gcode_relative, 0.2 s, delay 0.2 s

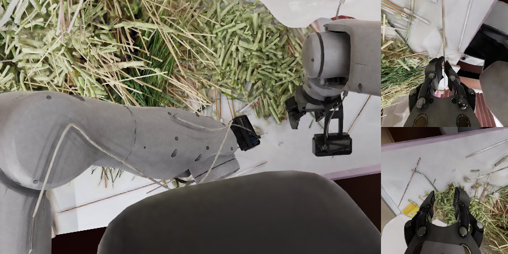R 320 -256 107, -26 2 -97, 8 100 0, 45. L 255 -25 78, -1 1 -100, -95 -31 0, 1. Camera 185 10 1033, 16 -2 -99, -15 -99 0

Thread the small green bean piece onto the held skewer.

T1 G91 G1 X-4.1 Y16.4 Z-6.7 A0.3 B0.3 C0.8 S44.4
T2 G91 G1 X-0.6 Y17.1 Z-1.9 A0.2 B-0.3 C-2.7 S0.0
